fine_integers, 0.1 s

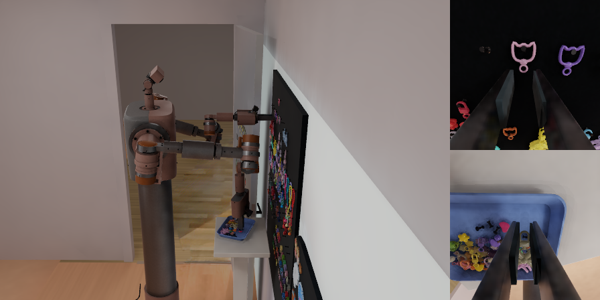R 394 -122 1209, 4 -3 -100, -47 -88 1, 9. L 563 78 1671, 99 -14 -1, -14 -99 1, 19. Camera 102 -1767 2194, 12 93 -34, 99 -13 0
39378,-12242,120868,30294,-7616,634,934,56257,7837,167065,21518,-1402,21393,1897

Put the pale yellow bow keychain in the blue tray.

39397,-12257,120840,30292,-7622,637,316,56257,7840,167059,21521,-1399,21390,1938
